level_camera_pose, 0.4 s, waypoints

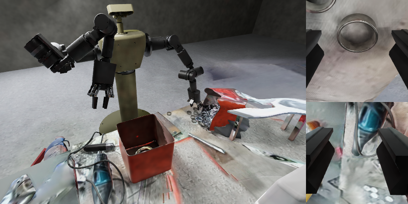R -245 434 603, -19 89 -41, 75 40 53, 37. L 351 789 1079, 26 93 25, -71 1 71, 55. Camera 821, 0 56 83, 100 0 0
R439608401481589459575540553037 L588697520526593525429501571055

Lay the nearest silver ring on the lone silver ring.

R439608401482589459575539553038 L588700520526593526429500571055
